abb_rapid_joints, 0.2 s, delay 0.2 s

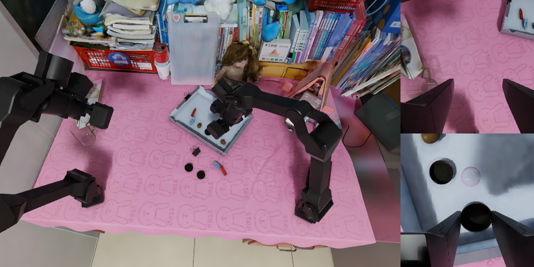R joints -21 116 87 -51 0 0, 299 -88 61, 13 12 -98, 70 -72 0, 29. L joints 49 56 78 -82 0 0, 187 323 283, 48 -16 -86, -31 -95 0, 51. Camera -183 -1 830, 50 1 -87, 6 -100 2
T_ROB_R: MoveAbsJ [-21.0,116.1,87.2,-51.1,0.1,0.5], vmax, fine, tool0;
T_ROB_R: g_MoveTo 28.6;
T_ROB_L: MoveAbsJ [48.9,55.6,77.6,-81.6,0.1,0.0], vmax, fine, tool0;
T_ROB_L: g_MoveTo 50.7;

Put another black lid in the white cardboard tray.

T_ROB_R: MoveAbsJ [-20.9,117.1,84.8,-47.4,0.2,0.6], vmax, fine, tool0;
T_ROB_R: g_MoveTo 22.9;
T_ROB_L: g_MoveTo 51.0;
